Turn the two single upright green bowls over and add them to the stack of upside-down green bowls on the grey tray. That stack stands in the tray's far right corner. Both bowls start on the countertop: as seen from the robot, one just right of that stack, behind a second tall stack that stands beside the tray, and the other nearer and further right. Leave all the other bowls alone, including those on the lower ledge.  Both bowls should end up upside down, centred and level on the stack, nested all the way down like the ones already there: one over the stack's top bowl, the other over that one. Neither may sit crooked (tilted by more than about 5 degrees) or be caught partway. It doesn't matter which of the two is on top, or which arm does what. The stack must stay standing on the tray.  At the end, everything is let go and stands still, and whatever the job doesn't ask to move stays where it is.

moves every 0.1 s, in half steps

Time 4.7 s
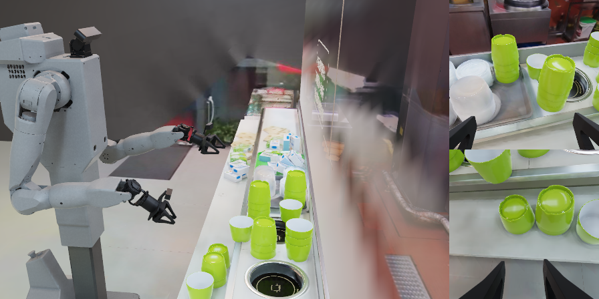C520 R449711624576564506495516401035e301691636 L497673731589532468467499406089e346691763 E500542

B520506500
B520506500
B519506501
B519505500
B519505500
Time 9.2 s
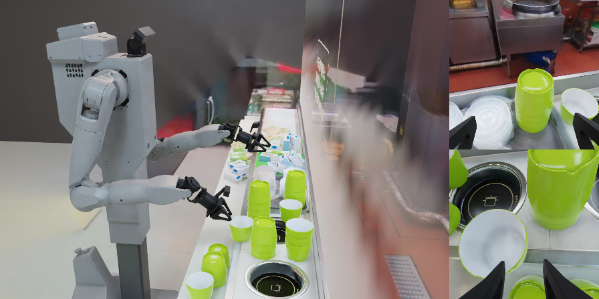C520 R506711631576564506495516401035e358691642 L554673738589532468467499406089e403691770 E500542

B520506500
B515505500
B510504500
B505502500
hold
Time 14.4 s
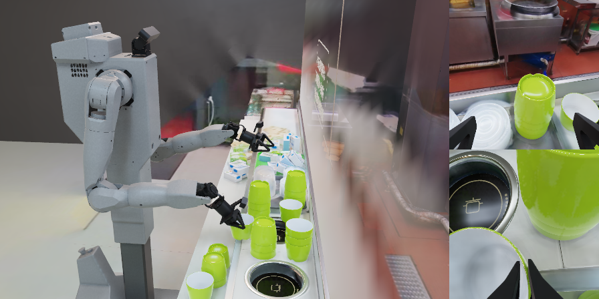C520 R520723633570571498480517404007e374692644 L558673737589531466466495406089e407691769 E500542

R496428519510500481493e472496487 L504488481477502506500
R494444519509500485493e476496480 L504490483480502504500
R493444513512498485493 L502492482481502506500
R493434513520498482493 L502492482477502508500
R495436515520498484493 L504490481479502506500
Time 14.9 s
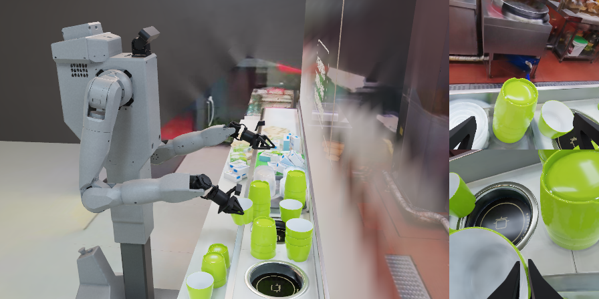C520 R518708636579561506484530406007e369692641 L558671733586529459465476409089e409691762 E500542

R496436517520500484494e485496488 L504488477477502506500e508500479
R496432523524498481494e482496484 L502488480475502509500e508498481
R496434517520496482493 L503492488481502506500
R495436509520498484494 L505490487479500506500
R495430515524498481494 L504490479475502509500
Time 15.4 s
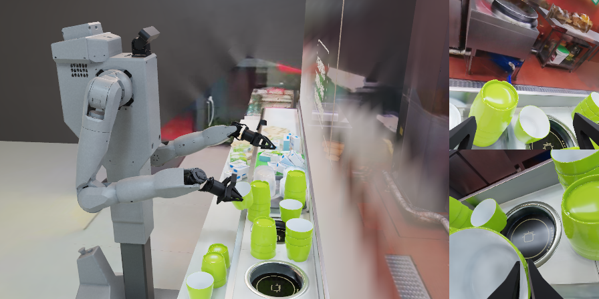C520 R518695639586549515490545412007e366691640 L558669729584526452465460416089e410691757 E500542

R496436519522498484493e489498491 L504490479477502506500e509498493
R502436522526498483494e495498488 L504486477477502506500e508498501
R504432524528496481494 L504490483475502509500
R505448514521498486494 L505494493483500506500
R525460526525498489494 L504490481479502506500e508498499
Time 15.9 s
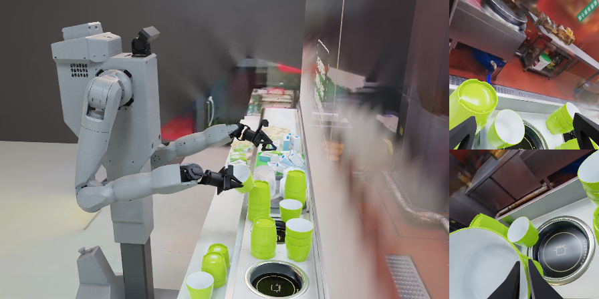C520 R518680643591532526499564423007e365691641 L559666724581520445467439428089e412691752 E500542

R546462539533496491493e546508515 L501488470471504509500e508498501
R538468532525496491494e536504500 L502492484483502506500
R541476528521496494494 L507492493485500506500
R551478529527496493494 L505490487477502508500e508498501
R549488529526496495494 L504490481479502508500e506500516
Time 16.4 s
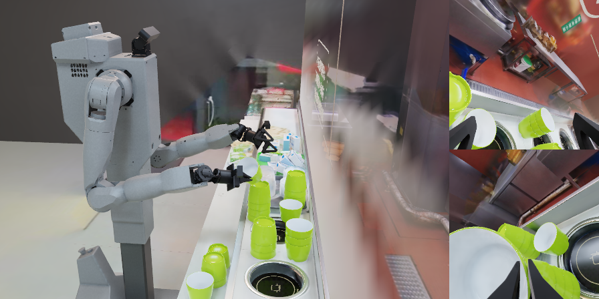C520 R528676650591523534503578437007e374692644 L559664720579514440470425442089e413690750 E500542

R554476539529496493494e554502517 L502492478481502506500
R559472542533494493494e556500512 L505492489479500508500
R549480531526496495494 L505492491481500506500e505500510
R551478529526496495494 L501488476477504506500e506500519
R558472540533496493494 L502490480477504508500
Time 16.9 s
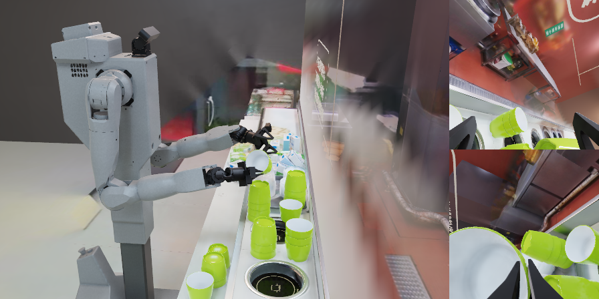C520 R541672660590510542509591459007e387692649 L559661712575506435472413460089e414690751 E500542

R552478537527496493493e547496509 L510496503483498508500
R552476535527496493494e549494503 L506490485481500506500e505500512
R554476537529494493494 L501488472475504509500e504500518
R550482521526498495494 L500494484483504506500
R552476533530496495494 L508496499483500508500
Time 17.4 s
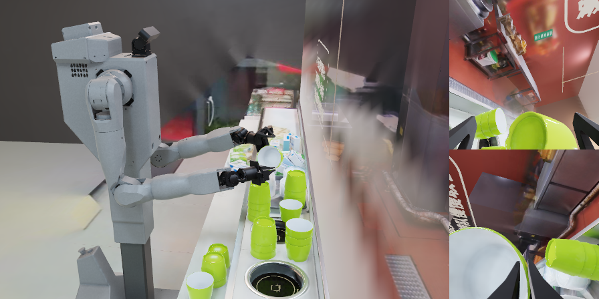C520 R554670667589497545513597480007e399691653 L559659709574499433478406476089e415690751 E500542

R555472543533494493494e555488508 L507492487477500508500e505500510
R552478537528496495494e550490497 L504490481479500506500e505500526
R543480530522496496494 L500494482484504506500
R537480512519498494494 L506498501486500505500
R535482512520498496494e534490496 L506496497486500505500e505500512
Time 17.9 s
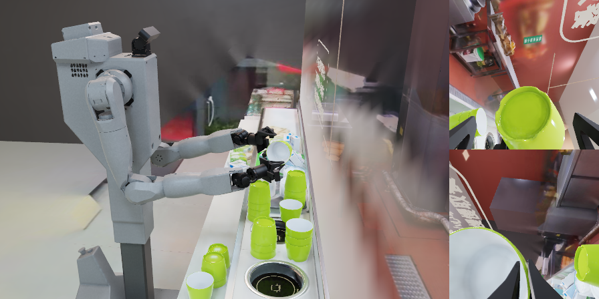C520 R565667674587485546516599501007e409689655 L560657707574492433483402492089e416690753 E500542

R528484521518498496494e529492489 L503494490488500503500e506500519
R520484520512496497494 L501496488492502503500
R512488503508500497494 L505500506
R512488497508500497494 L505498506
R511488505510498497494e512496483 L504498500496500502500e503500514
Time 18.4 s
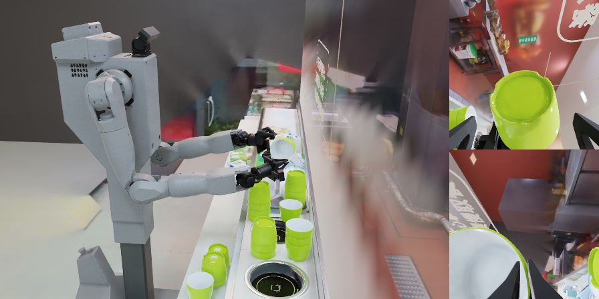C520 R569666677586480546517598509007e414687654 L560656704573489433484401498089e416690754 E500542

R513488511510498497494e516496480 L504498500494500503500e503500514
R513488509506498497494 L502500500496500502500
R516488500508500497494 L502500500494500503500
R512488501508500497494
R506488503506500497494e507498491
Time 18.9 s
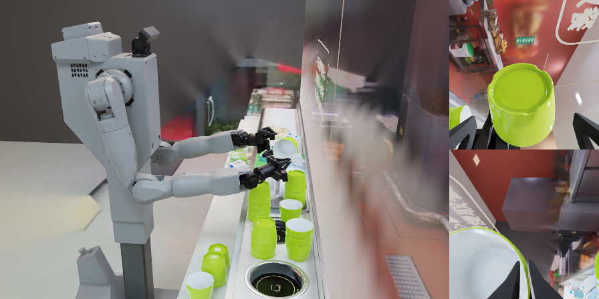C520 R572666679586478547518598513007e417687652 L560655704573488433485401501089e416690756 E500542

R500488504e501500490 Le503500510
R500490502 Le503500510
R500492500
R500492498
R500492498
R500492498
R500494498
R500494498
R500494498
R500494498
R500492498
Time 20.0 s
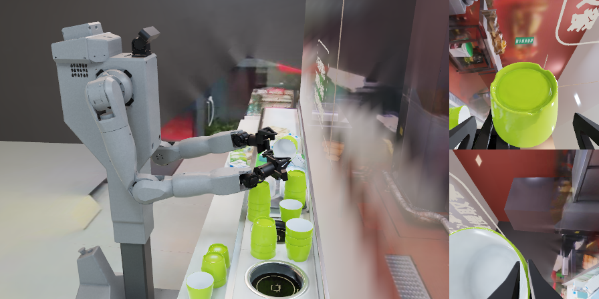C520 R572665680585477547518597514007e417686651 L560655704573488433486401502089e417690756 E500542

R500496500
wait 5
L507498493
L513498487
L524494475502500500500
L529490467
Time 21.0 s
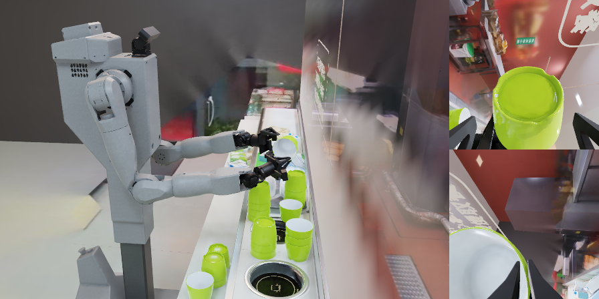C520 R572665680585477547519597514007e417686651 L564655702574489433486401501089e420689756 E500542

L533490468
L531488473e534490496
L524492481e527492505
L519494486
L517496494
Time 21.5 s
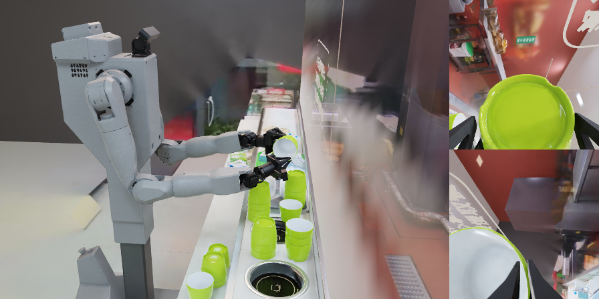C520 R572665680585477547519597514007e417686651 L569654695573489433486401501089e426687754 E500542

L517498494
L515496492
L511494493
L509496493
L511498491e513496509
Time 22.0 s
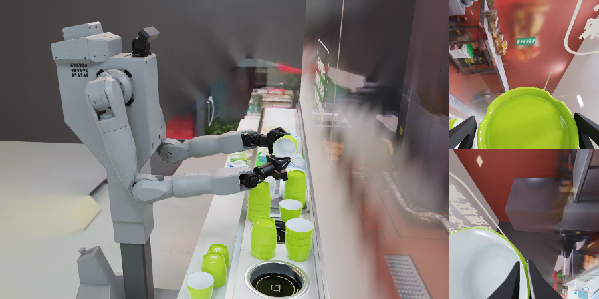C520 R572665680585477547519597514007e417686651 L573654695574489433486401501089e430686753 E500542

L509498491e513496511
L503496492502500498494
L502498504502498498494
L500500504500500500488
L500502500500500500488
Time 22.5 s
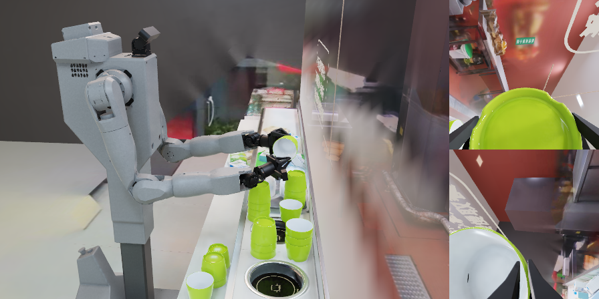C520 R572665680585477547519597514007e417686651 L574653693573488433486401501082e431685754 E500542

L500502500500500500488
L500502500500500500494
L500502500502500500494
L500502500502500500494
L500502500500500500504
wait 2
R500500500500500500530
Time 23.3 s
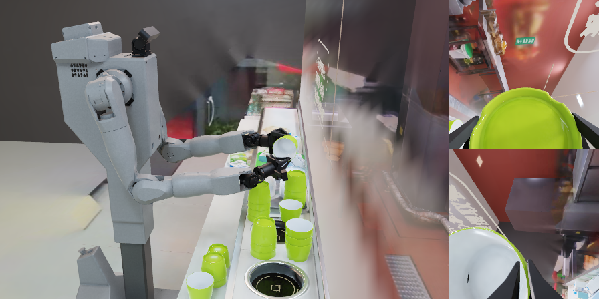C520 R572665680585477547519597514007e417686651 L574653693573488433486401501082e431685754 E500542

R500500500500500500530
R500500500500500502523
R500506500 L498496500
R500508500 L498494500
R500508500 L498496500
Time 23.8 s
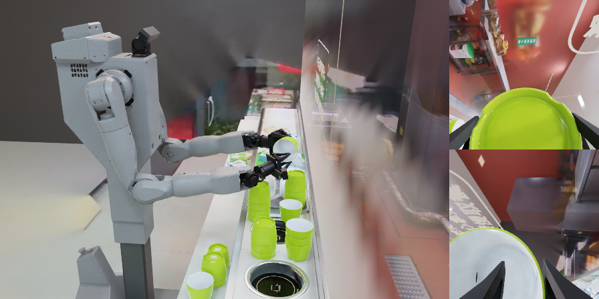C520 R571663680585476546520597515035e417686651 L574654693573489433486401501082e431685754 E500542

R500508500
R491510489 L503496508
R482512478 L506496516
R472514467494498503500 L506500523508498497500
R467524457488498503500 L509504531516496496500
R480526460478494504500 L502508524525496493500
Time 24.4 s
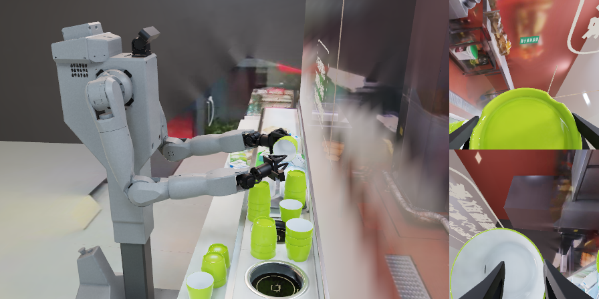C520 R567664675585478549518598511036e413687646 L574655697574493433484401494082e431685758 E500542

R493528471471490507500 L493508513533496489500
R504528481463488508500 L488504501537498488500
R509524487462488506500 L486508497537498488500
R509524489462486506500 L488508501537496488500
R508528485461486508500 L488506503537496488500
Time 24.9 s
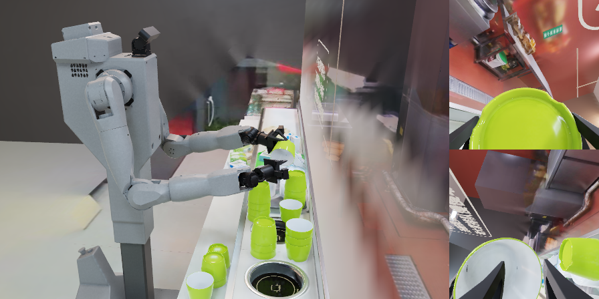C520 R567669672580496560514598488036e416685634 L571658697575506434476409465082e432685767 E500542

R510530481461488508500 L488504505537496488500
R512526481462488506500 L488502503537496486500
R510526483462488506500e531468432 L488504503537496486500
R510528485461488508500e533464430 L488504503539496488500e504494524
R510526477461488508500 L490504503539496488500e504494522
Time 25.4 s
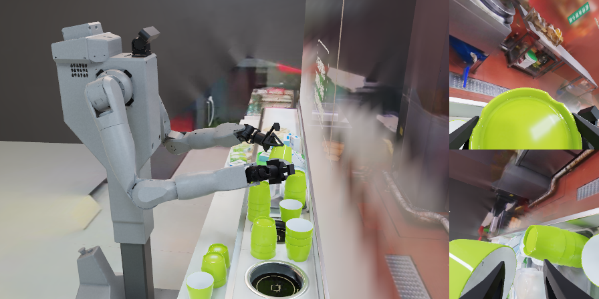C520 R568676671570524568512589456036e424678619 L568661698579522442469432433082e432683776 E500542

R513522470462490506500 L488504499537498488500
R514524476462488506500 L488502497535498486500
R510528485460488506500e540450438 L488504503537496486500
R511536487462488502500e538446436 L491506507539496488500
R514538478462488498500 L490504503539496488500
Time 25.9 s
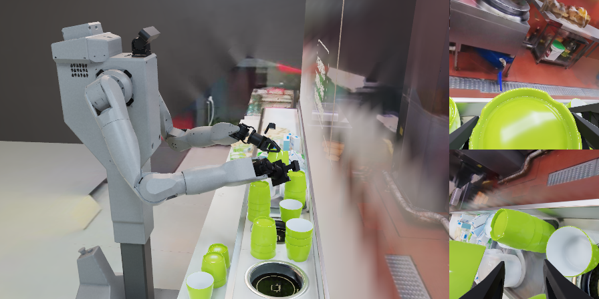C520 R570683670560547564517571432036e433668608 L564664697582531452465462414082e434681782 E500542

R521546472461490494500 L490500503537496486500
R515558490463486492500 L490500503537496486500
R509566505465484492500e532462477 L490502503537496488500
R511568505467486491500e530464481 L492502503535496488500e511492511
R514562495465486492500 L496498502527498489500
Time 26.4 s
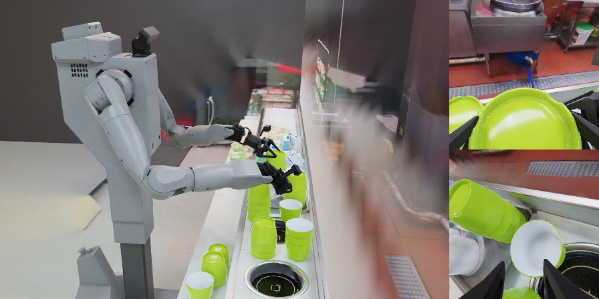C520 R571699672555562556532546417036e440661603 L560667697586536465465494407082e437679786 E500542

R520546484469490489500 L496496502517498492500
R517526488479494492500 L500496504510498495500
R512526497483494494500 L502494504
R508532499483494496500 L502494502
R504534500483494496500 L504494504
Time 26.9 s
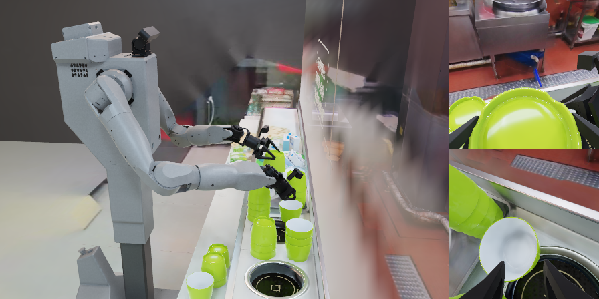C520 R575706670556567549540530413036e444657603 L560667697587537467465500406082e437678787 E500542

R504522504487494495500e514486499 L504494502
R504520502490496497500e514486499 L502496502
R510512495490498497500 L502496502e511492511
R511510491492498497500 L502496502e511490513
R508514495490498497500 L504492504
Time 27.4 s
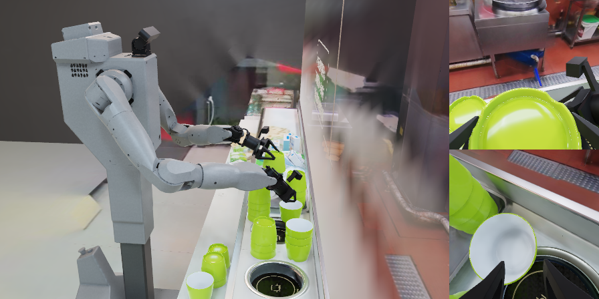C520 R575710671555570546545522413036e447655603 L559668696587537467464501407082e438677789 E500542

R504518498492498497500 L507492505
R500514502 L504492502
R500510498 L504492502
R500506496 L504494502
R500506496 L504494502
R499508494 L504494502
R501506494 L504494502
R502506496 L502494502
